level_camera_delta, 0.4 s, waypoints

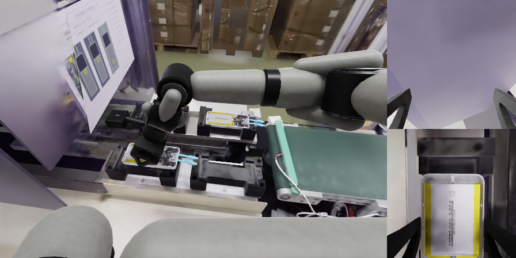R -126 419 309, -41 91 4, 12 1 99, 67. L -404 173 99, -25 32 91, -3 94 -34, 89. Base. Camera 676, 1 72 69, 100 -1 0

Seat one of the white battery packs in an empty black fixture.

R490504507501501500488 L500500500 B500500500
